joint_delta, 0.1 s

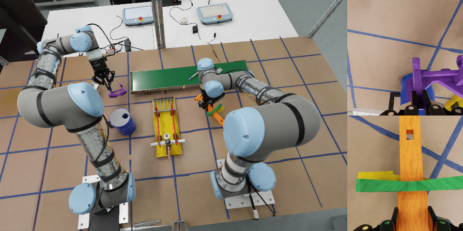R joints 93 -77 114 -113 -99 156, 430 -261 67, -25 -14 -96, -49 87 0, 38. L joints -82 -125 -67 -110 89 -7, 583 317 169, -52 -12 -85, 26 -97 -2, 10. Camera -36 -11 1019, 42 -3 -91, -11 -99 -2

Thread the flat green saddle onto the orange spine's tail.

R500500500500500500462 L448499538483445431490
